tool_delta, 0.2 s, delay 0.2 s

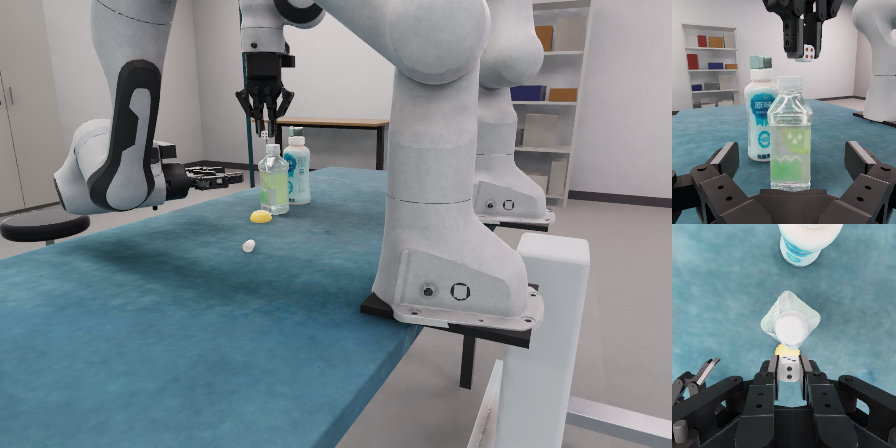R -155 76 1053, 0 100 0, 97 0 -25, 16. L -230 173 1013, 79 0 62, 62 0 -79, 85. Camera 276, 0 27 96, 100 0 0

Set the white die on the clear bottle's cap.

R512502502500500500484 L500501502500500500500
